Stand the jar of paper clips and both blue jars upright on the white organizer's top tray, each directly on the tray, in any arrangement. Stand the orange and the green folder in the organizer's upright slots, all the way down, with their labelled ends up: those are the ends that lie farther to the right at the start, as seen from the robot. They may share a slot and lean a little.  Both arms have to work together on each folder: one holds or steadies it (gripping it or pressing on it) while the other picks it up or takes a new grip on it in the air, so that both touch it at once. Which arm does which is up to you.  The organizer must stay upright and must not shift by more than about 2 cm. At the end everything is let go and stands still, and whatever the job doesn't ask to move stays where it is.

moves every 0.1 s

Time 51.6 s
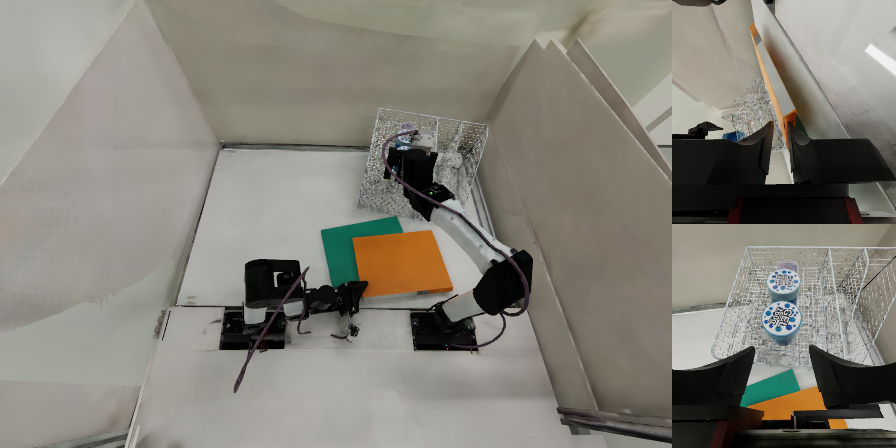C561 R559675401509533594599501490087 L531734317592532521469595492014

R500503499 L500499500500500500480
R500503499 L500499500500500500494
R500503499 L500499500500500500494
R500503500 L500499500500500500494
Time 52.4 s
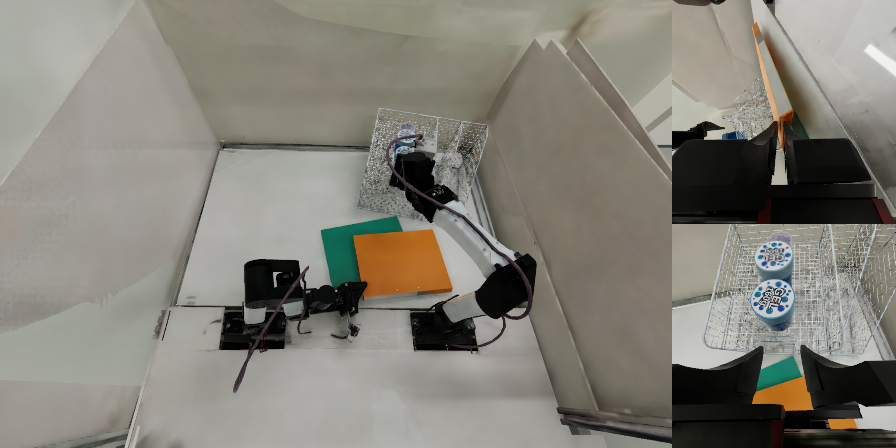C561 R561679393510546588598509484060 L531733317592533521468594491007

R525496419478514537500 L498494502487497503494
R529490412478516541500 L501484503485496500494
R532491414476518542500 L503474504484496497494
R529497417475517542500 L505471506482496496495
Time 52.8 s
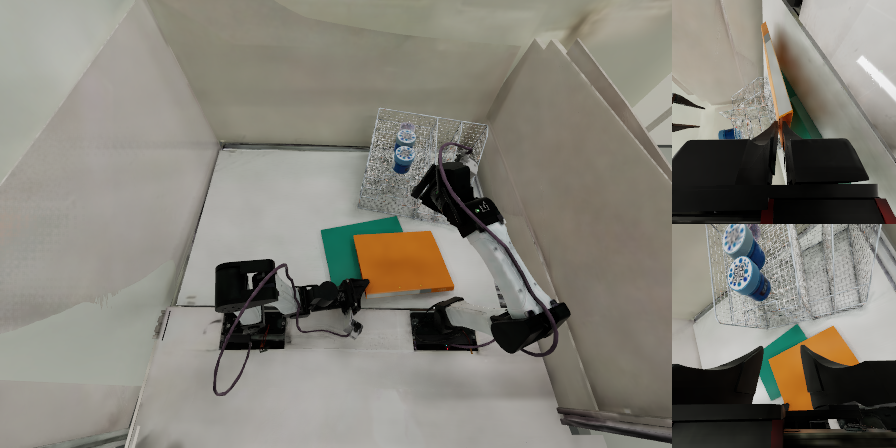C561 R572671370504560580585540466060 L532725317593532521472594480005

R527505426474517541500 L506471506479497495496
R525511433474517540500 L506470506477498494496
R523518441476518539500 L505468508473500492497
R520522446478519538500 L504465510470501491497
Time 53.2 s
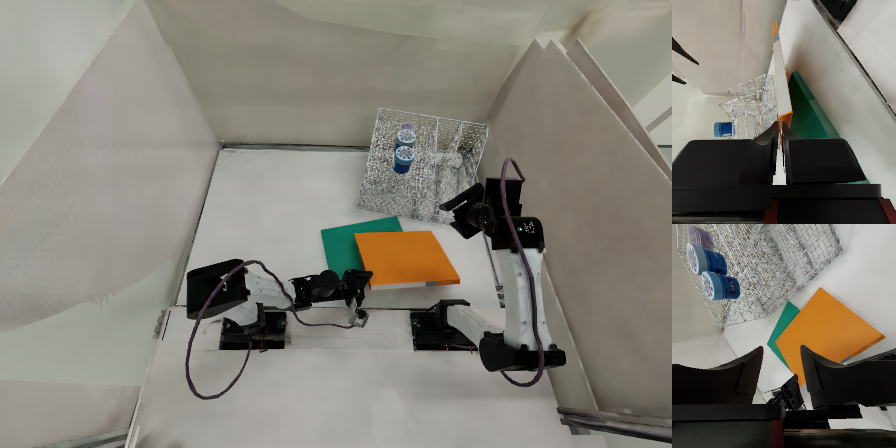C561 R586671352499573568555557439060 L534714321594527519482590461004

R515527453481519535500 L500465516467502489497
R511534459482518533500 L498467520466503488498
R507535468484515530500 L494473525465505488498
R506532475487514527500 L492476527465505489498
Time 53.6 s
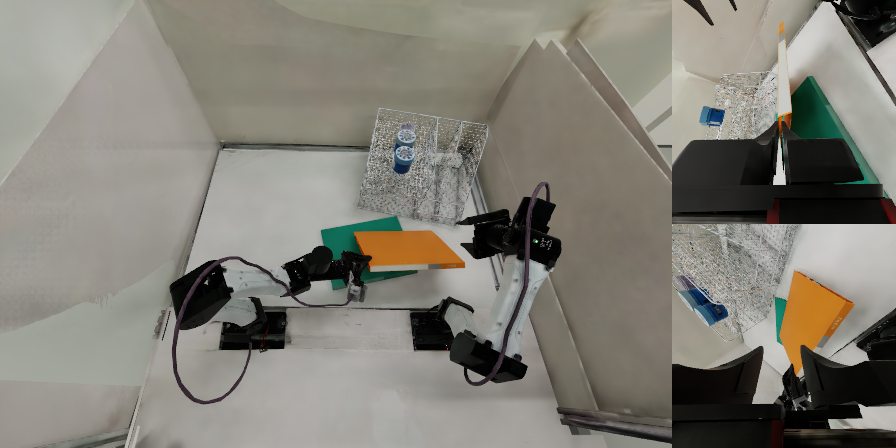C561 R596678340496581558520557421060 L532703331597520516494577436003

R504526484492510521500 L490479532469504489498
R502522491495508517500 L488481534472502490498
R495520496496503513500 L490488529478502493499
R490520498497499511500 L493492524483502494499
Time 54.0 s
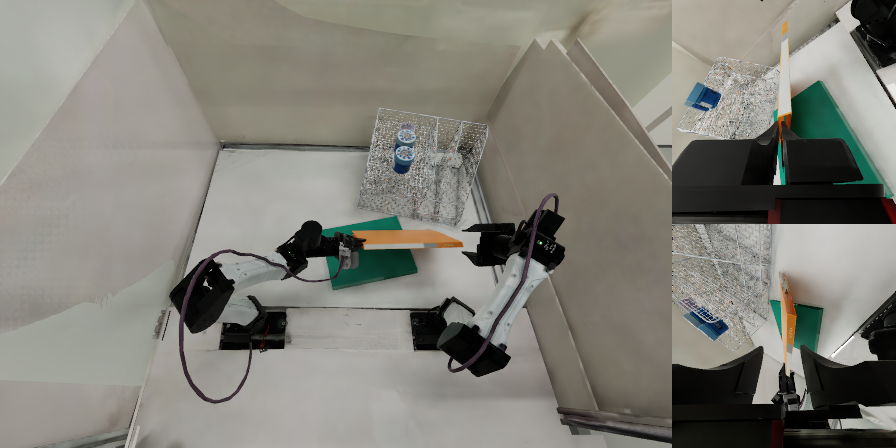C561 R599684337492584554505554416060 L528698343598514514503559420002

R489515500498498509500 L497495513490502496499
R491510501499498508500 L499498506494502498499
R493505502500499506500 L501499502496502499499
R494504503501499506500 L501499501497502499499
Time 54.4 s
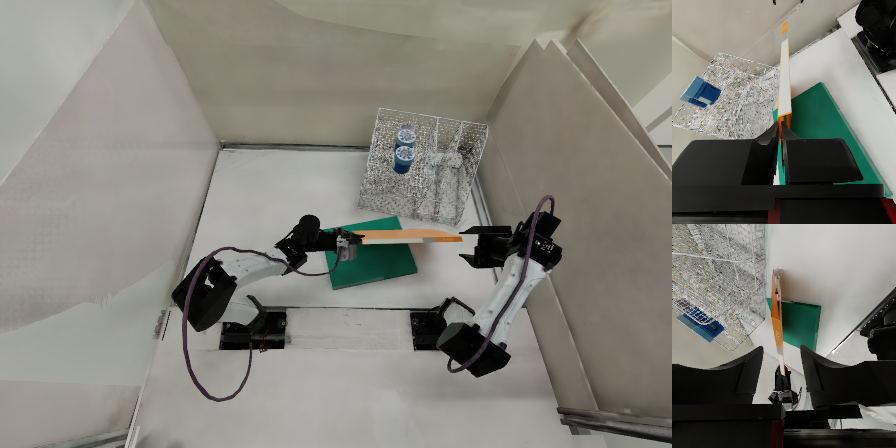C561 R598686337490585552503553415060 L527697345598513513504555417002

R494504502501499506500 L501500501497502499499
R494504502501499506500 L501500501497502499499
R495504502500499505500 L501500500498502499499
R497502502
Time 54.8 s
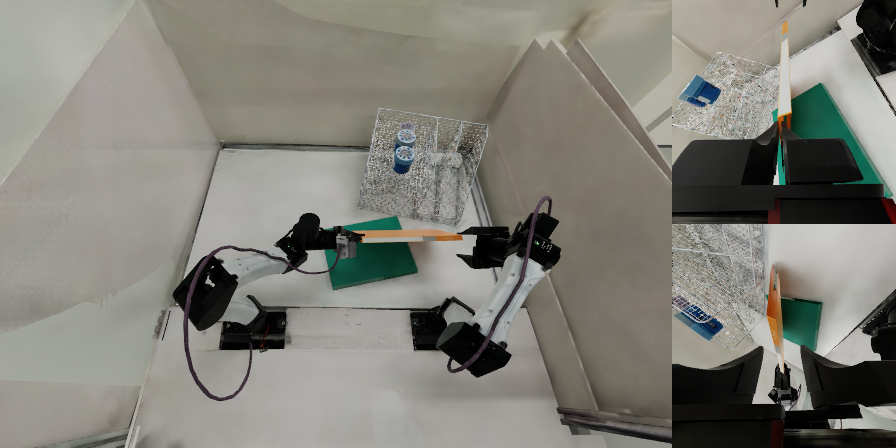C561 R596687337486584552502553415060 L527697346598513513504554416002

R499501502 L501501498
L500501498
L500501498
L500501498
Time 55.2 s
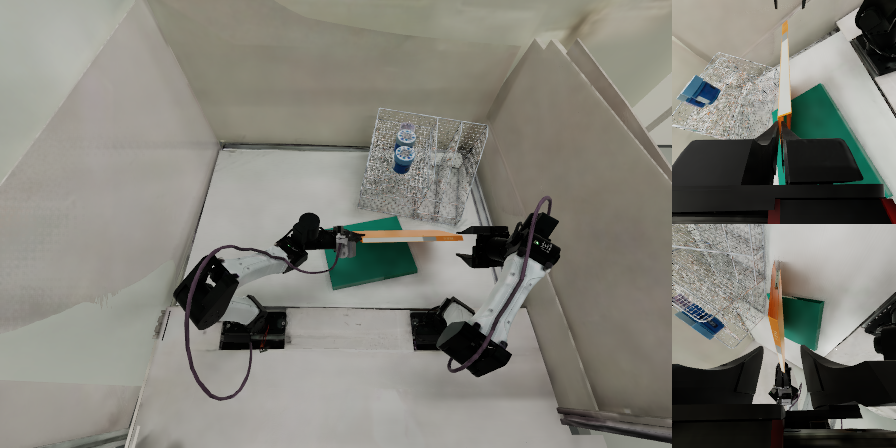C561 R596687337485584553502553415060 L527697346598513512503553416002

hold
hold
hold
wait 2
R505502509502501498495
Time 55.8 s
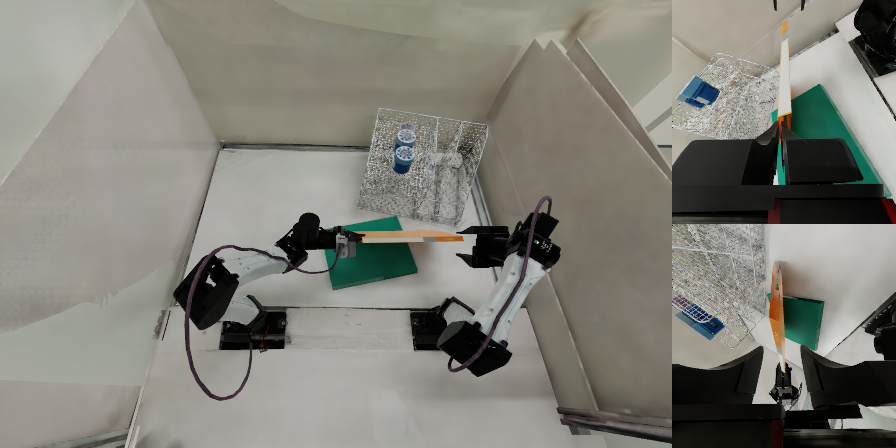C561 R596687337485584552502553415059 L527697345599513511503553415002

R509504520504502497495
R506512528504501497489
R503519533503500497492
R499526529501500497495
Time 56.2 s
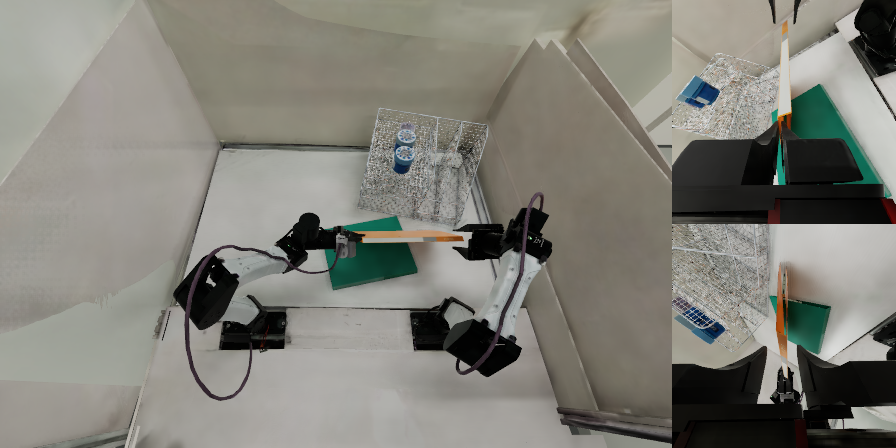C561 R596692344483583553503554416048 L527697345599513511503553415002

R498529525500500497500
R499526518500501498500
R499522514500501498500
R502513510501501497488
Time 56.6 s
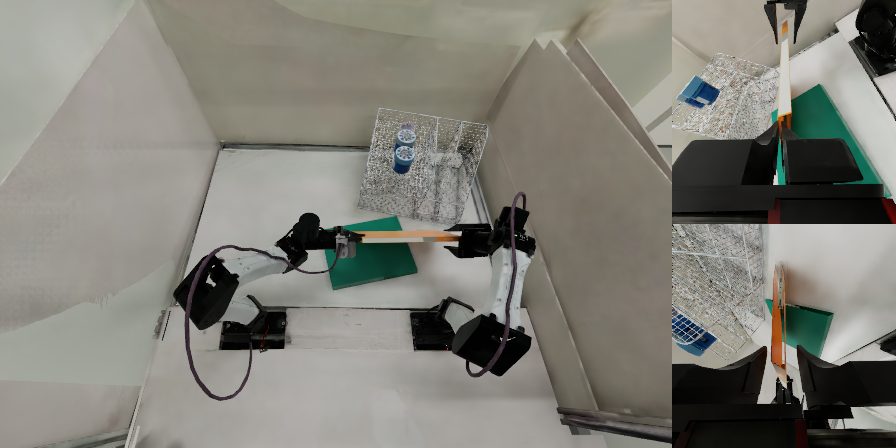C561 R593701348481584551503552415046 L527697345599512511503553415002

R503505507501501497488
R504501505501501497479
R504501503500501497487
R503501502500501497467
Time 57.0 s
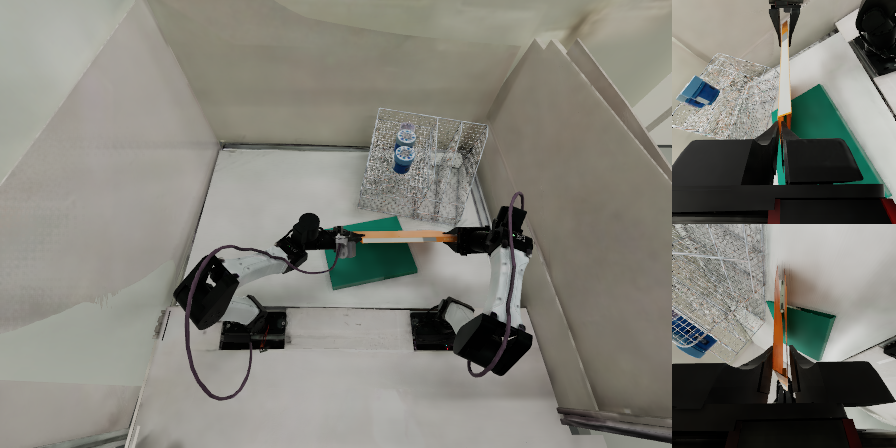C561 R593702349482584552503553415020 L527697345599512511503553415002

R503501502500501497475
R502500501500500497485
R502500500500501498486
R501500500500501499486
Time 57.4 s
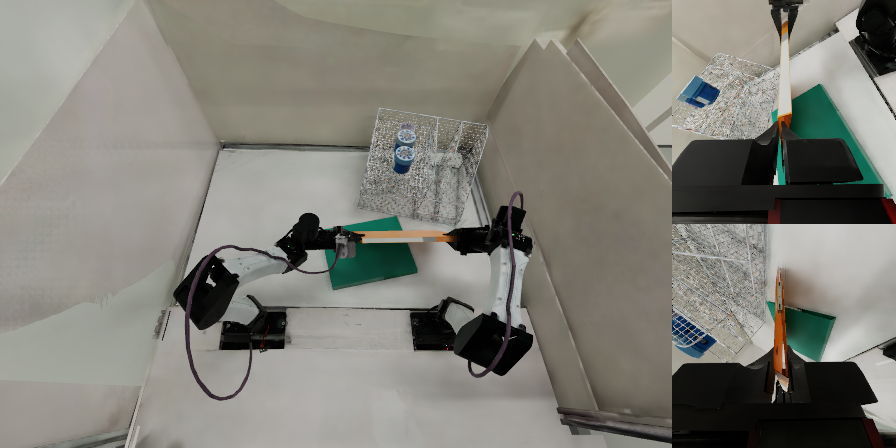C561 R593702350483584552504554416014 L527697345599512512503553416002

hold
R500492498499501500490 L499494499499500501499
R499484495497501500490 L498488499497500502499
R500478496 L499481499498500502499
R500472497 L499475500
R501471500 L500474501
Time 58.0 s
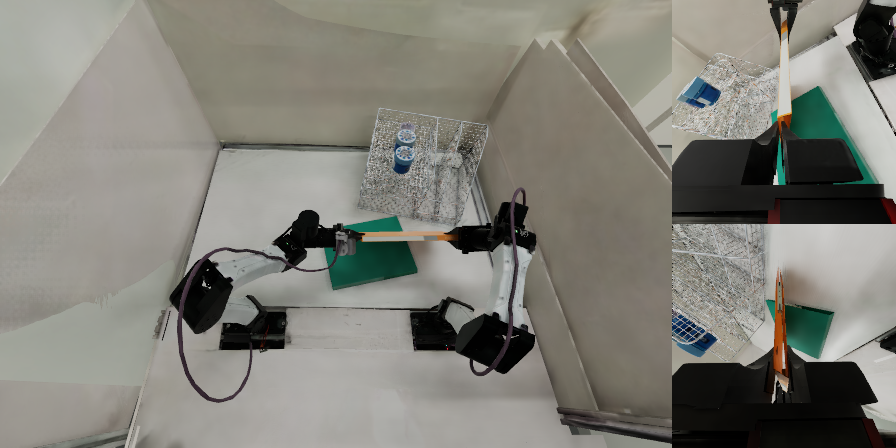C561 R593698349483585549504551414014 L527693345598514511502551414002

R500472500 L500476501
R500473500 L500476500
R500473500 L500476499
R501474499502499499490 L496477498502502501514
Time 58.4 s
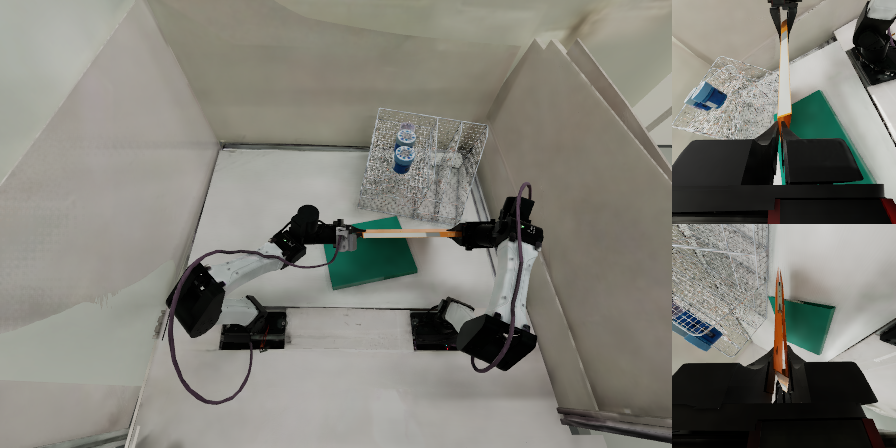C561 R593692348483586549504550413014 L527687345598514510502550414003

R502475499 L492480496502503501508
R505475496501496494490 L480485494502503501506
R505474493500493492490 L471484495503502499500
R509463493501487485490 L461483503507498499500
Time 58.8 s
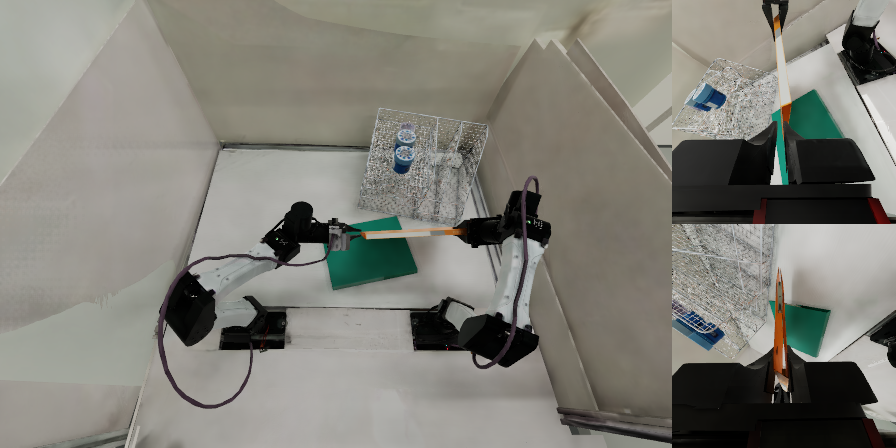C561 R597687348491588548510548413014 L521684343599515507499550413009

R512456492501481479490 L456488508510495500500
R514447493502477474490 L465506506516496507523
R516445494502474471490 L475521503521497512523
R516446494502473469490 L480543492529500520517
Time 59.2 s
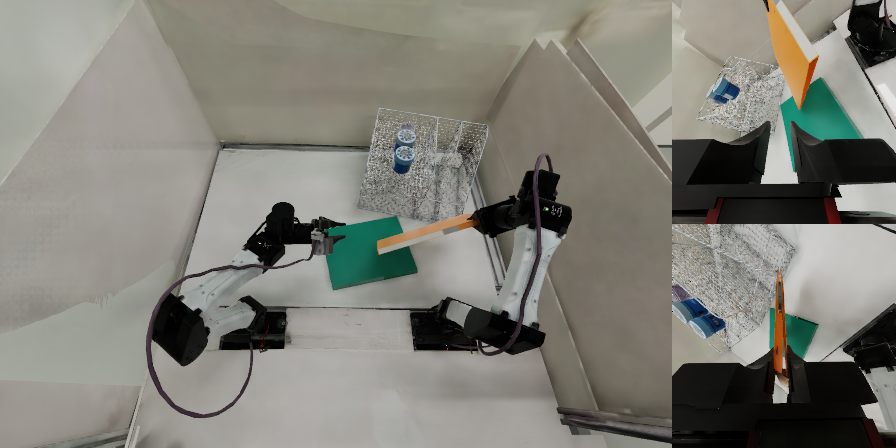C561 R603671349506586551538545419014 L511685343598517512499560420031

R516447495502473468490 L476558487535501526500
R515448498503472467490 L472566480541503532500
R515448501504472467490 L468566479546505535500
R513447508506471467490 L467564480545507535500
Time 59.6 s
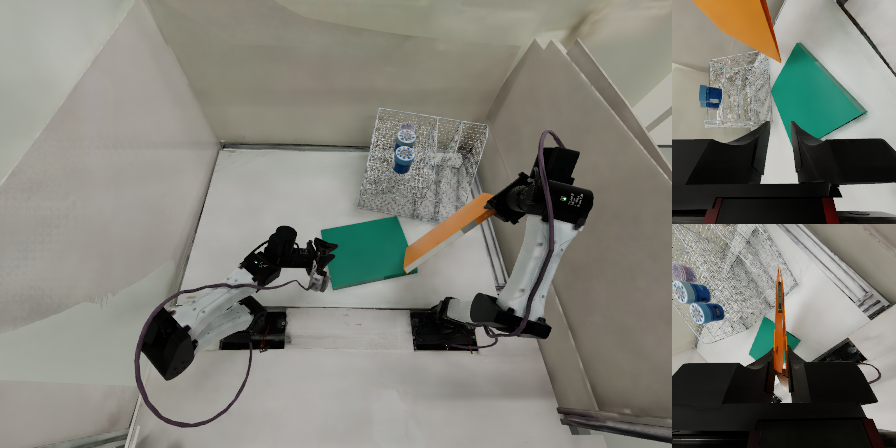C561 R607655351520579558569531434014 L504705333591538514475579444031

R512447514509471467490 L466562482543507534500
R509447523513471468490 L472548490538506527500
R508447529516473470490 L478534495534505521500
R508443538523476471490 L489520504528502512500
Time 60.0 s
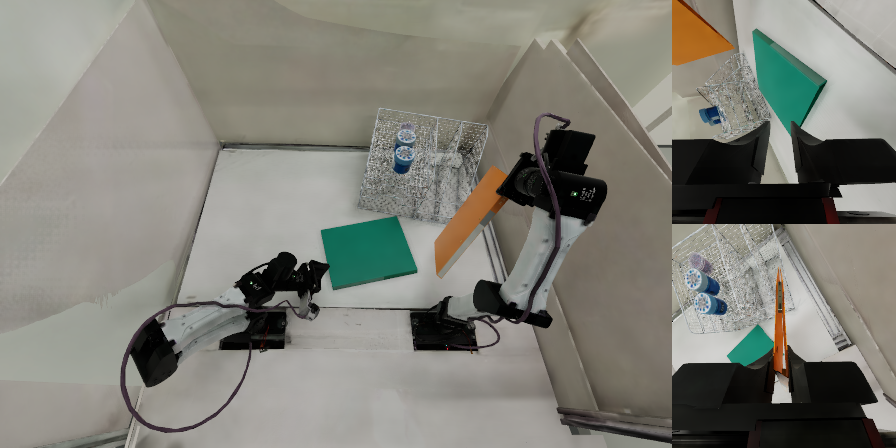C561 R610642356523568570589514456014 L497720325582553519452584475031

R509437547530478471490 L498514508523500507500
R510438551536483473490 L502519510516499505500
R509439551540486475490 L505521512512498503500
R507447544541490479490 L504521511508498503500
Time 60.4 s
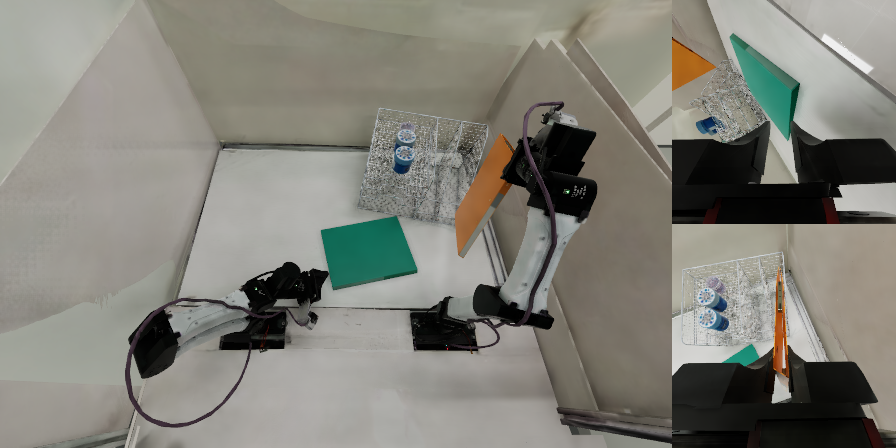C561 R614637369525549583595503469014 L496732323577560520443580482031

R505448539542492482490 L503518510506498503500
R504453534539494485490 L505501511508498499500
R502457530536496488490 L507489513509498497500
R501460524530496490490 L507485512509498496500
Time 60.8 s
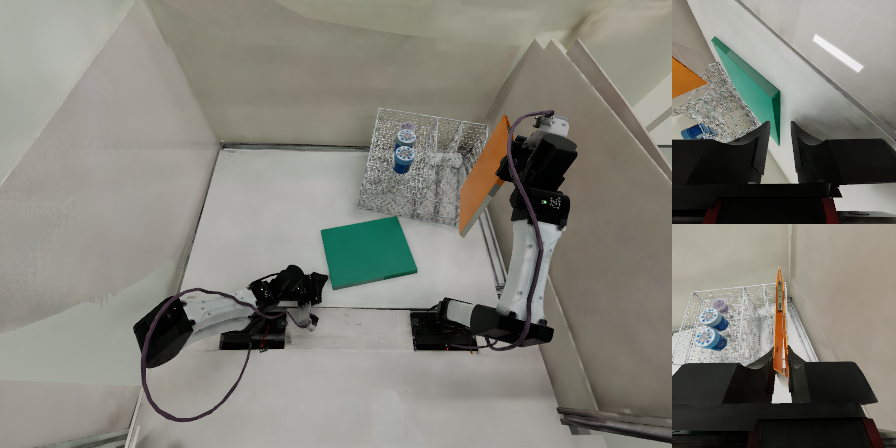C561 R616640378527530592596501472014 L495738323575563519440577481031

R499464517525497492490 L506486511508498497500
R499459509522497492490 L505487511508498497500
R498456503520497493490 L504488511508498497500
R497455499518497493490 L504489510507498498500
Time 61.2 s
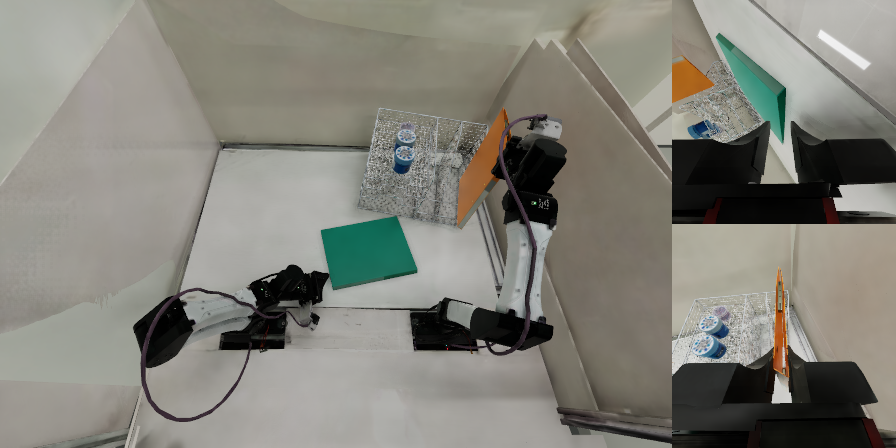C561 R616641382526523594596501473014 L496736324576561522441579484031

R497456497517497494490 L503492507505499499500
R497459497515498494490 L502495504
R497462497514497494490 L501497502
R498466498513498495490 L501498501
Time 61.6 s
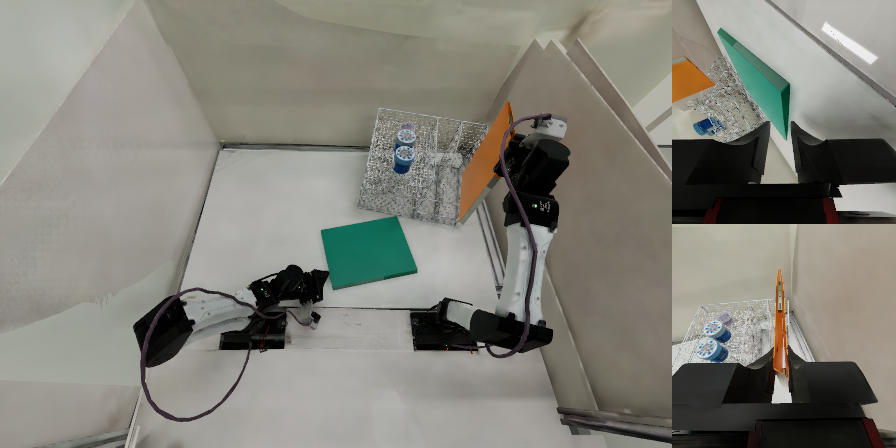C561 R616637381527517595596501473014 L496735325576560525441580486031

R498471499511498496490 L501498500
R499479501508498497490 L501498500
R500488503504499498490 L501498500
R501495503 L501498500
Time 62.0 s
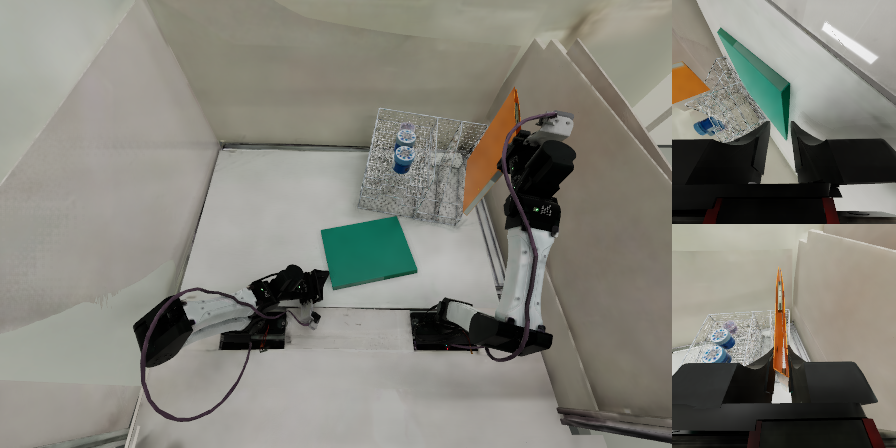C561 R615631381525509596597499475014 L496735325576560525442580487031

R501498502 L501498500
R501499501
hold
L499502498
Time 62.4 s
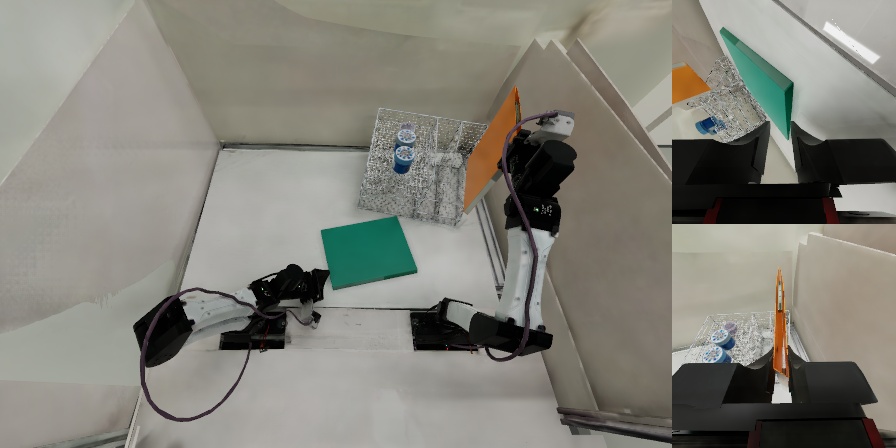C561 R615630381525508596597499475014 L497734326576559526442580487031

R501501501 L499503498
R501503501 L499503498
R501503501 L499503498
R501503500 L499502499
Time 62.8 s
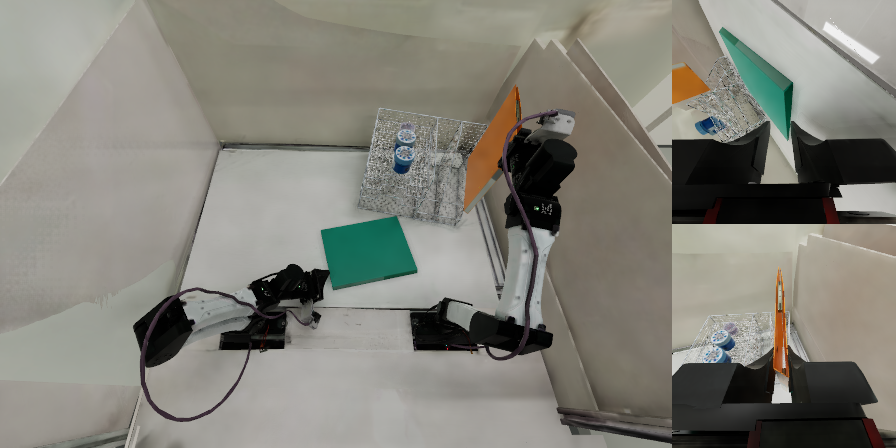C561 R615630382525508596597499475014 L497734326576560525442580487031

R501502500 L499502499
R501502499
R500502499
R500502499
R502501509502501500490 L506496502501500496500
R504500519504501499490 L512492505503499493500
R505508536504501499490 L514500504502499494500
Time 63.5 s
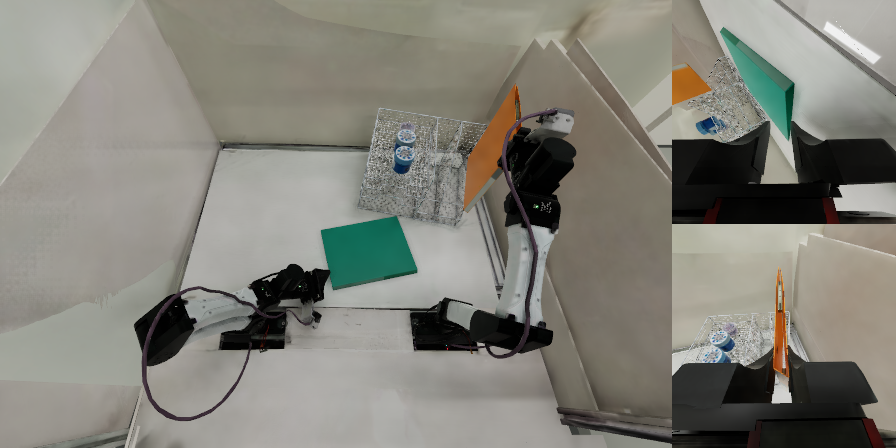C561 R616631384525508596597499475014 L498734326577559525443581488031

R505516550504500499490 L514511501501500497500
R503523556504500499490 L513512501500499499500
R502528556504500499490 L514508503
R502537543504500499490 L514500505501497497500
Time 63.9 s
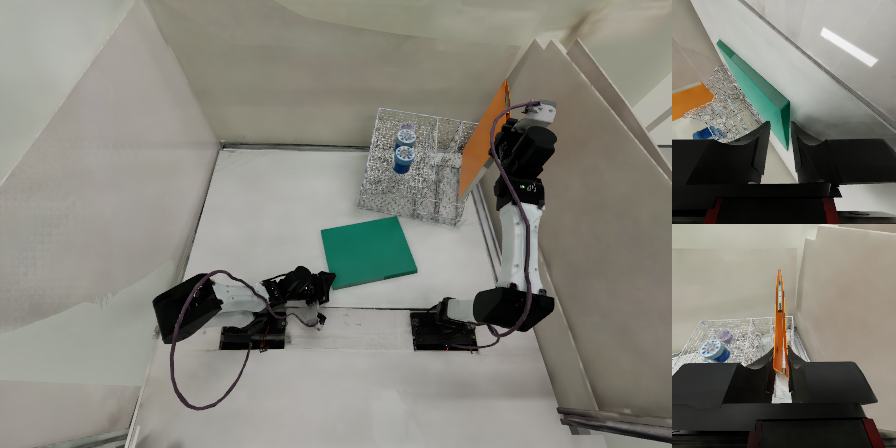C561 R617639400524508597597499476014 L502739325577560522441580488031

R501543531505501499490 L512500505500497499500
R501553515504501499490 L507499505500497499500
R499558508503501500490 L502501503500497500500
R499551503503501500490 L500501503500497500500
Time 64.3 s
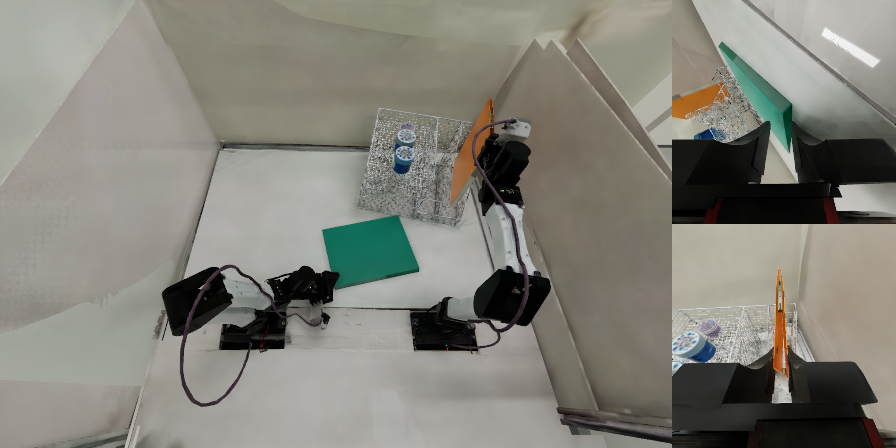C561 R618660405524512596597499475014 L505739325577560522441580488031

R498540500503500500490 L499501502500497500500
R498521499506500499490 L499501502499497500500
R498511500507500499490 L499501502499497500500
R497510499506500499490 L499501502499497500500
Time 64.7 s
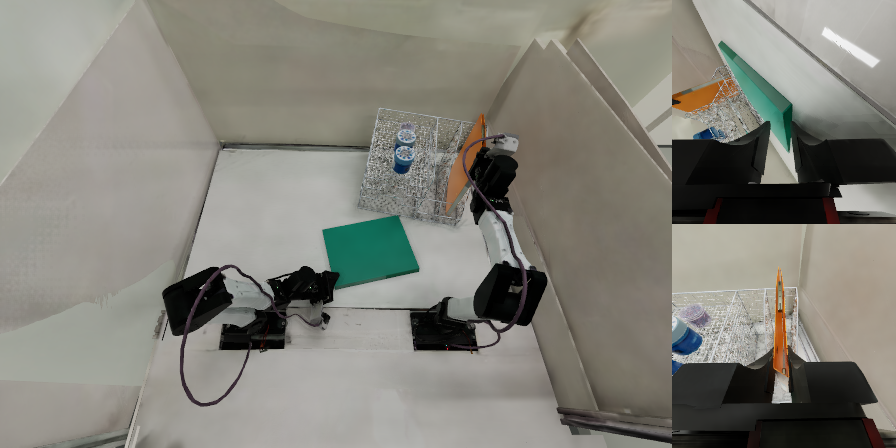C561 R618670405525513596597499475014 L505739326577560522441580488031

R497514498503500499490 L499501502
R497512498 L499501502
R497509498
R497508498
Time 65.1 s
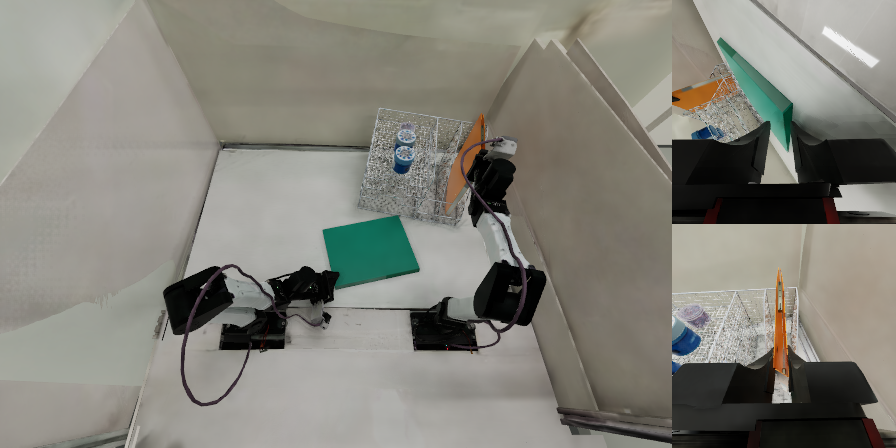C561 R618671406525511596597499475014 L505739326577560523442580486031

R497508498
R497508498
R497508498
R497508498
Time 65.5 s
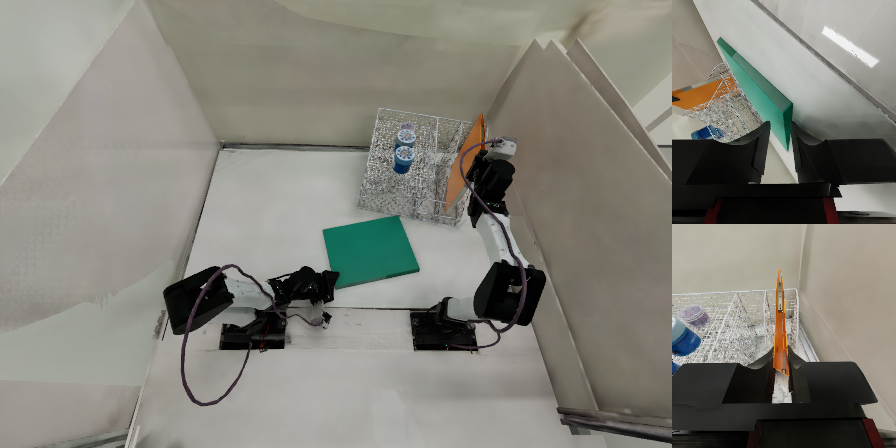C561 R618671406525509596597499475014 L505739326577560523442580486031

R498508497
R498508497
R499508497
R499508497497500502490
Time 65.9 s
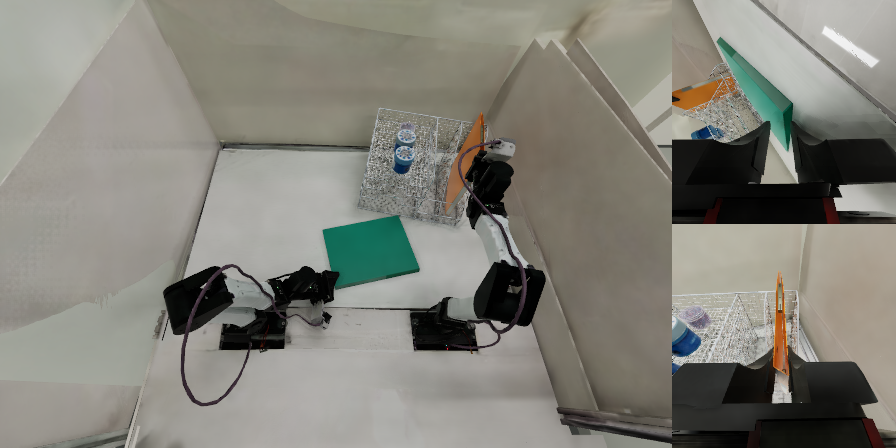C561 R617671406525507597597498475014 L505739326577560523442580486031

R499508498497500502490
R499508498497500502490
R499508498497500501490
R500508499497500501490
R500508499497500501490 L498498500500499500500
R500508499497500501490 L497494501
R500508499497500501490 L496495501
